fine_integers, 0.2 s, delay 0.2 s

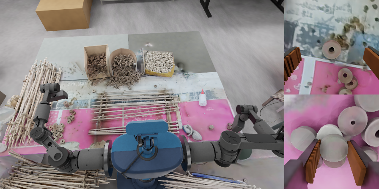R 248 -689 23, -1 0 -100, -84 53 0, 27. L 547 642 104, 32 6 -95, 21 -98 1, 68. Camera -179 25 1212, 55 -3 -84, -6 -100 -1
24830,-68904,2331,15106,-27442,5,2696,54729,64159,10405,-30564,-3208,-5074,6800

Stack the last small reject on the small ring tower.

24890,-68757,4044,15100,-27445,6,2111,54717,64162,10387,-30567,-3192,-5075,6737
